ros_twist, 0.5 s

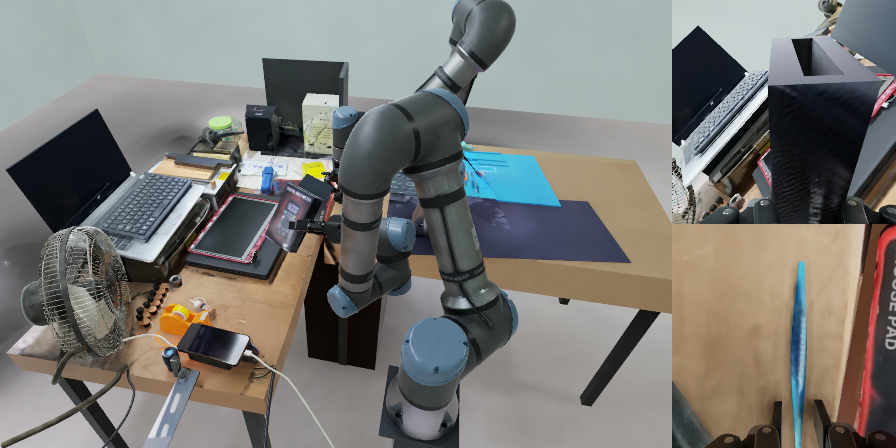R 306 -359 14, 0 0 -100, 99 14 0, 26. L 370 -40 149, 92 -26 -30, -39 -65 -65, 34. Camera 73 807 899, 17 -75 -64, -98 -22 0

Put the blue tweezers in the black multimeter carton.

right_twist: {linear: {x: 0.001, y: 0.002, z: 0.001}, angular: {x: 0.00, y: 0.00, z: 0.00}}
right_gripper: {position: 0.000}
left_twist: {linear: {x: 0.000, y: 0.000, z: 0.000}, angular: {x: 0.00, y: 0.00, z: 0.00}}
left_gripper: {position: 0.015}
